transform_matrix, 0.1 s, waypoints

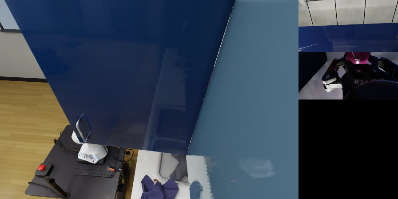R 709 -12 706, 100 -8 -1, 8 100 0, 74. Camera 454 -594 1111, -6 75 -65, 100 8 0
matrix: -0.008 0.078 0.997 0.709 0.001 0.997 -0.078 -0.012 -1.000 0.000 -0.008 0.706; gripper: 0.074

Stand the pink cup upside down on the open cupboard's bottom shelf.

matrix: 0.007 0.082 0.997 0.712 -0.007 0.997 -0.082 -0.012 -1.000 -0.006 0.007 0.707; gripper: 0.088
